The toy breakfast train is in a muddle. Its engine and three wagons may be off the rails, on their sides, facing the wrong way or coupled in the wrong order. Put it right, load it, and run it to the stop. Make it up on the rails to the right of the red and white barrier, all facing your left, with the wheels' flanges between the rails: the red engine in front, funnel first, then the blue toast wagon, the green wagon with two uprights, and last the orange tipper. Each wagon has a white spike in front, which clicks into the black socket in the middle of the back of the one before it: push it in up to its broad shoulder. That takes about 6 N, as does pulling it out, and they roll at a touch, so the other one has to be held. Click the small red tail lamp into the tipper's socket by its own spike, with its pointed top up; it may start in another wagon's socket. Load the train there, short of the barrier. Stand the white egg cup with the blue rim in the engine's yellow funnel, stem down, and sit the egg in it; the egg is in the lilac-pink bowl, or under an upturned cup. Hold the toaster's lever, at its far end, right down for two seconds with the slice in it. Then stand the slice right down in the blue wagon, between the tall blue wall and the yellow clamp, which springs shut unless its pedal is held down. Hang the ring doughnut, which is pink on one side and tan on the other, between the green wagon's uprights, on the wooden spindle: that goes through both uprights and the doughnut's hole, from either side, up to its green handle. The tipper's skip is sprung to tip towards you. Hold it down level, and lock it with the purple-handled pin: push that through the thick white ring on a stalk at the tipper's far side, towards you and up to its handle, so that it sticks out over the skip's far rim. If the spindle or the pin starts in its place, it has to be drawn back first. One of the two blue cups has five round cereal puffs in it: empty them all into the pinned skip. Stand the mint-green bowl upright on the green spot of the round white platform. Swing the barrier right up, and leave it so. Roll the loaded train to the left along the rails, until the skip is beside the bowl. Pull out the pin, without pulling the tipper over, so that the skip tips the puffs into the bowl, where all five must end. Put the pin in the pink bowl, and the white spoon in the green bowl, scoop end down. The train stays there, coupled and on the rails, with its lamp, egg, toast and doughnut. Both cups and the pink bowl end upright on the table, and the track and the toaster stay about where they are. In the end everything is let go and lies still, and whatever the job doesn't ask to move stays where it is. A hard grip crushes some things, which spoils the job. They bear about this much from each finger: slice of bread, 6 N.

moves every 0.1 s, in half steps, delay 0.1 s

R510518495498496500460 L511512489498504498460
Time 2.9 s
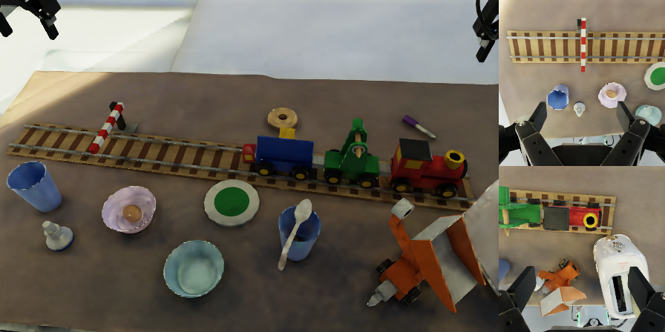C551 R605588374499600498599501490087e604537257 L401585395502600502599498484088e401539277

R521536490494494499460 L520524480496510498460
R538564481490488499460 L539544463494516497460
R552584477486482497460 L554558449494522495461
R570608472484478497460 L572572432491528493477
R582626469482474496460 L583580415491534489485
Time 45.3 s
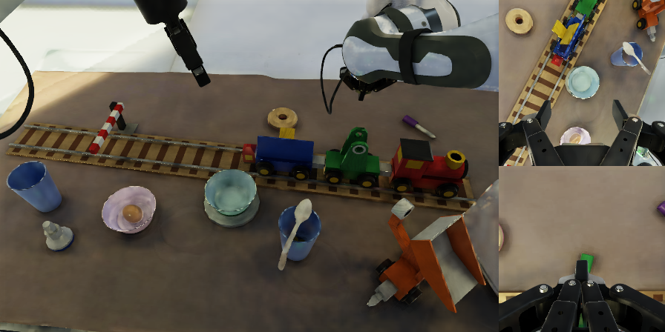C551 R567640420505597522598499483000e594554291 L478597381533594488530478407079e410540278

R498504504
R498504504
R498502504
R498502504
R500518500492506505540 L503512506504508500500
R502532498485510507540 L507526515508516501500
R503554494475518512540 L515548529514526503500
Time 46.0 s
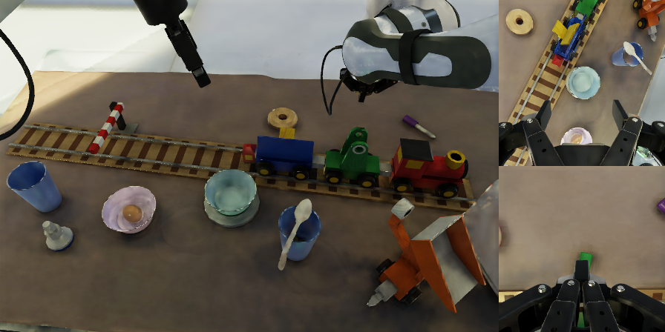C551 R567641418506598520598498482008e594555291 L478597382534594489528479406079e410540279

R500572498467524517534 L520566540516534505500
R494584503462528521522 L523586556521542506500
R491588509460528522510 L524598566523548510500
R485576515466524521500 L524596566523548512500
R482564520471522519500 L523590562521546512500
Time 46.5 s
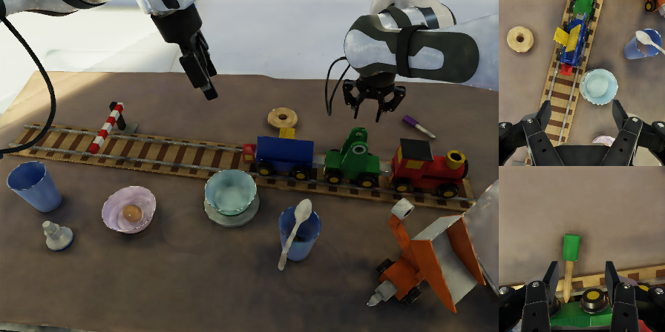C551 R571653413503600498595496469048e595561298 L482609389532594493506490401079e412541283

R478540522483516515500 L519570553517538513500
R474522520491510513500 L516554547515532511500
R473508516495506512500 L511530535511520509500
R473500512497504512500 L506512528507512509500
R475500512497504512500 L504504520505508510500
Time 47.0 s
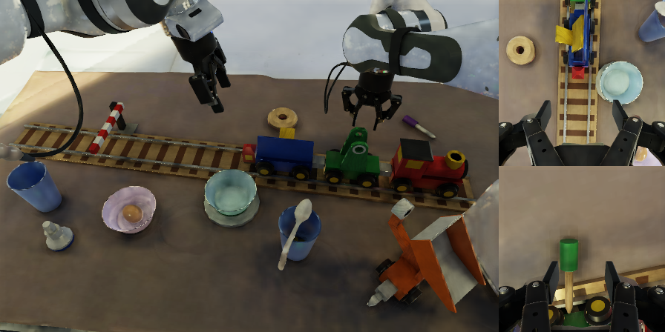C551 R572660414501599489593495463048e595569305 L485621395529595495486499401079e415544290

R477502512497504512500 L504500518505506508500
R477506510497504512500 L503502516503504508500
R479508510499504512500 L501504514503504508500
R479508510499504512500 L501504514503504508500
R479508510499504512500 L501504514503504508500
R479508510499504512500 L501504514503504508500
R479508510499504512500 L501504514503504508500
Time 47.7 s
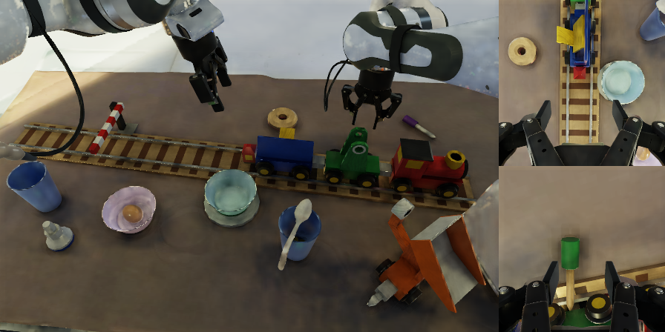C551 R572659414500599489593496463048e595570305 L485621395529596495485500401079e415545290

R479508510499504510500 L503504514503502508500
R483508512499502508500 L503504510
R487506513501500506500 L501504506
R489506511 L496502504
R491504509 L494500503
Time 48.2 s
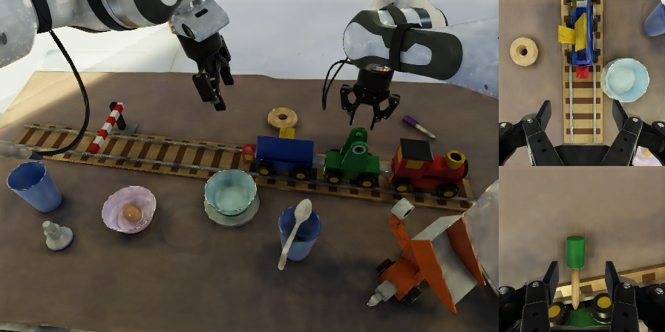C551 R570659414497599488592498462048e595570306 L486622397526596497482501402079e416545291

R493502509 L494500503
R493502509 L494500501
R493502509 L494500501
R493502509 L494500501
R491502509 L494500501
R493504509 L494500501
R497504506 L494500501
R497504506 L494500501
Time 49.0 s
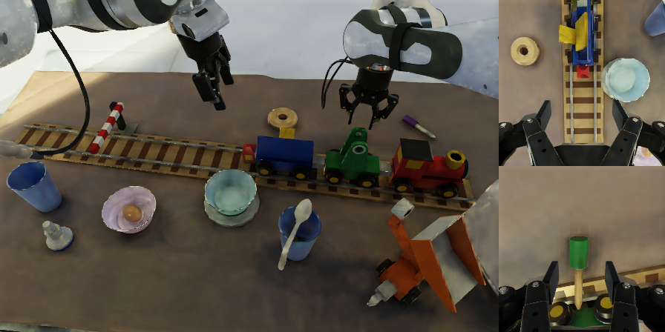C551 R569659415496599488592499461048e595571306 L486621397526596497483502402079e416545291

R498502504 L498500498
R498502504
R498502504
R496502504
R496502502
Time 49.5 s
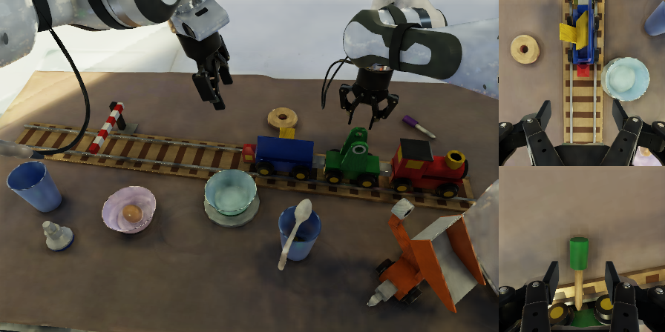C551 R569660415496599488592499461048e595571306 L485621397525597497484501401079e416545291

R496502502
R498502502
R498502502
R496516502500500502500
R496532500
R496548498500502502500
R496556498
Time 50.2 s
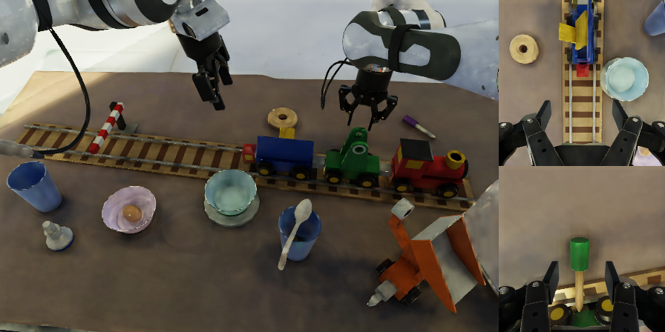C551 R569661415495599488592500461048e595572307 L485621397525597496484501401079e416545291

R496548496
R497540494
R497530494
R497524494
R497520494
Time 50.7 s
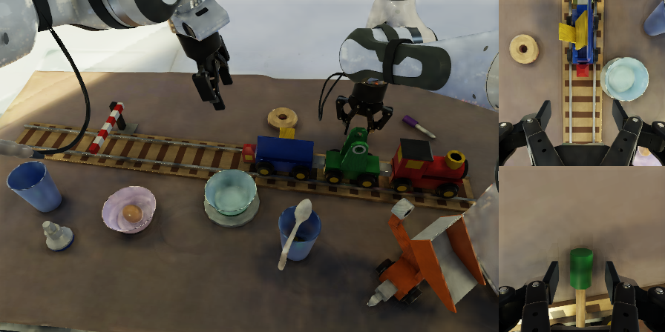C551 R568669415495599488592500461048e595574308 L485621397525597496484501401079e416545291

R497520494
R497522494
R497524494
R497524494
R498518496
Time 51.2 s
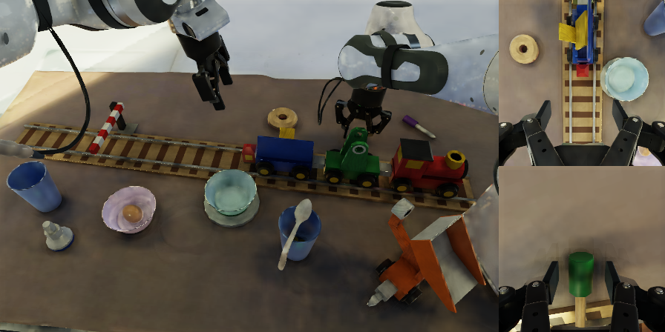C551 R568672414495599488592500461048e595574308 L485621397525597496484501401079e416545291

R498512496
R498506496
R498504496
R498504496
R498504496
R498504496
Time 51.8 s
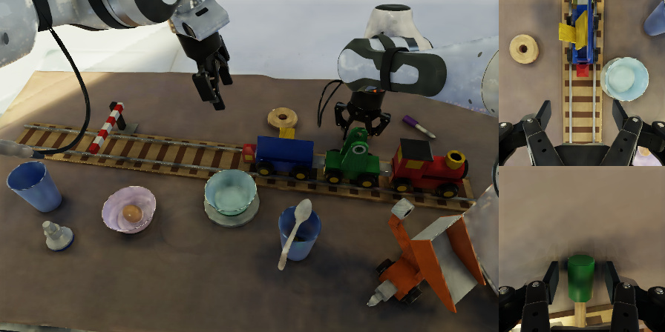C551 R568674414495599488592500461048e595575309 L485621397525597496484501401079e416545291

R500502496
R500500496
R500498496
R500496496
R500496496
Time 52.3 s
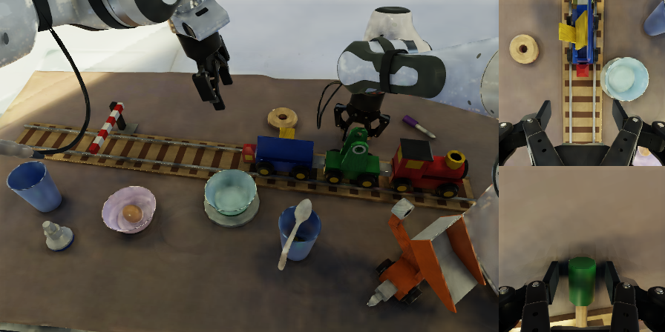C551 R568675414494599488592501460048e595575309 L485621397525597496484501401079e416545291

R500494496
R500494496
R500494496
R500494496
R500494496
R500494496
R500494496
R502496496
R502496496
R504498498
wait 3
R502500500500502498460
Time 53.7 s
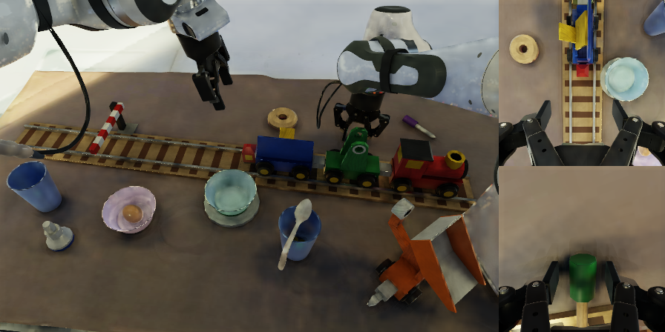C551 R568674414494599488592501460048e595574308 L485621397525597496484501401079e416545291

R502500500500502498460
R502500500500500498460
R504500500500500498470
R504500500500500498476
R504500500500500498476
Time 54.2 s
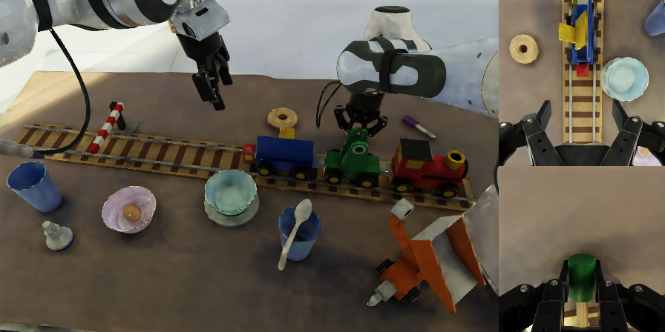C551 R567674414494599488592500460024e595574308 L485621397525597496484501401079e416545291

R504500500500500498476
hold
hold
hold
hold
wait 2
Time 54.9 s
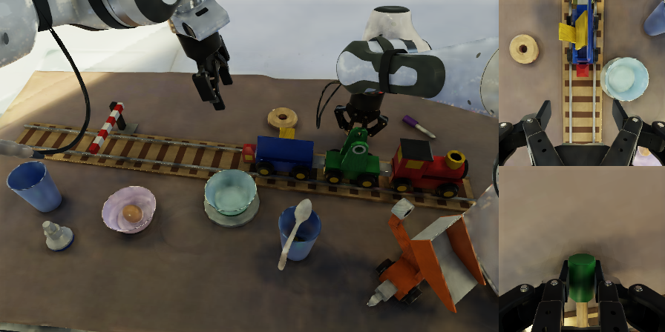C551 R568674414495599489591500460024e595574308 L485621397525597496484501401079e416545291

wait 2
R505496508
R507494515
R512486527
R515478539
R518474551500496502490
R521476560
R535488559504484502490
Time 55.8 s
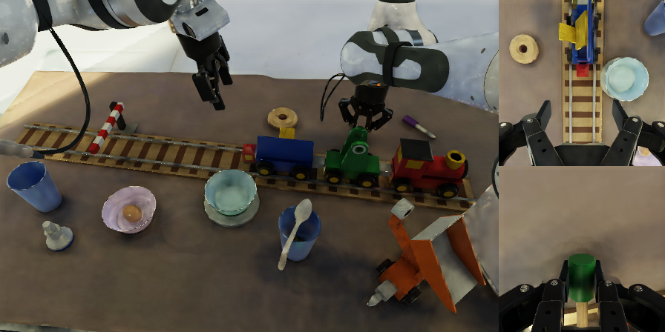C551 R571669417496599489591499459024e595575309 L485621397525597496484501401079e416545291

R549502554508474499490
R562512545512468497490
R568514538514466495490
R557512531514470495490
R546516522512474495490
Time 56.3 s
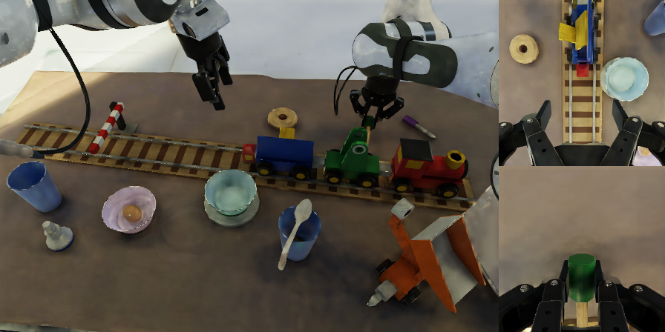C551 R579668424497600494596501471024e597577310 L485621397525597496484501401079e416545291

R537518515510476495490
R527514510508482495490
R519514506506486495490
R512512503504490496490
R510514503504492496490
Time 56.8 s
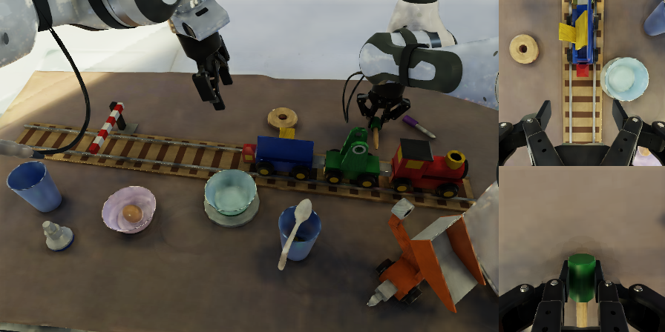C551 R584672426498600498598501479024e599577310 L485621397525597496484501401079e416545291

R510512503502492496490
R510512505502492496490
R508514505504492496490
R509514507504492496490
R509512507504492498490
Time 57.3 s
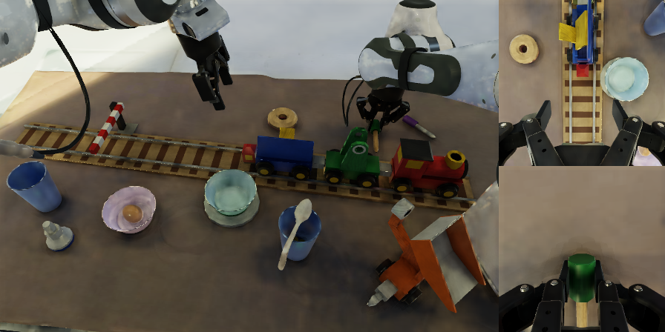C551 R584674425499600498598501480024e599577310 L485621397525597496484501401079e416545291

R509508507502494498490
R509504509502494498490
R509504509502494498490
R509504509502494498490
R509504509502494498490
R509504509502494498490
R509504509502494498490
R507504509502494498490
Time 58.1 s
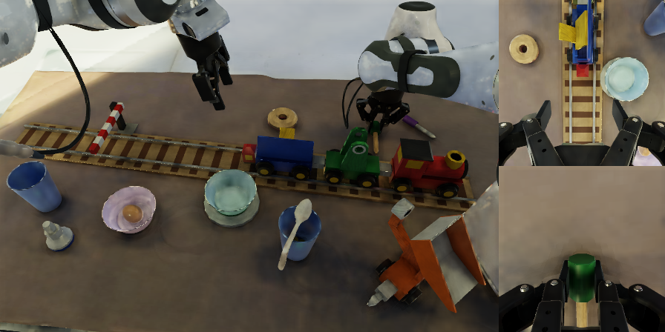C551 R585675425499600498598500481024e599577310 L485621397525597496484501401079e416545291

R503504508
R499504508
R497504508
R497504506
R499504508
R499504508
R499504508
R499504508
R499504508
R499504506
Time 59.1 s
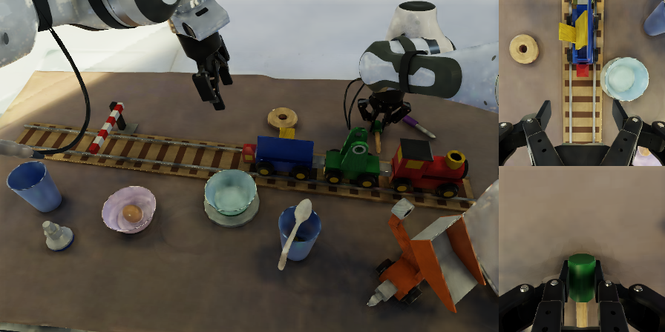C551 R586674425500600499599499483024e600577310 L485621397525597496484501401079e416545291

R499504506
R499504506
R498504504
R498504504
R498504504
R498504504
R498504504500500500522
R498504504500500500522
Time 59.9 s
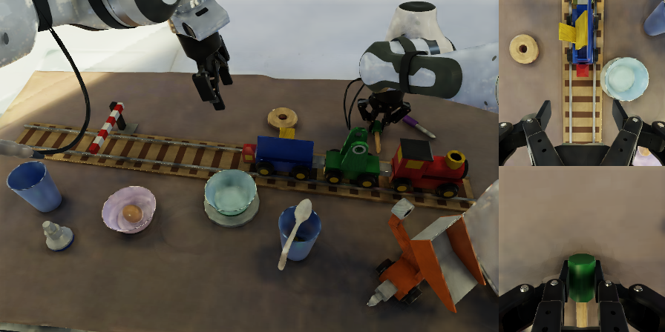C551 R585675426500600499599500483024e600577311 L485621397525597496484501401079e416545291

R498504504500500500522
R498502504500500500513
R500500504
R500498504
hold
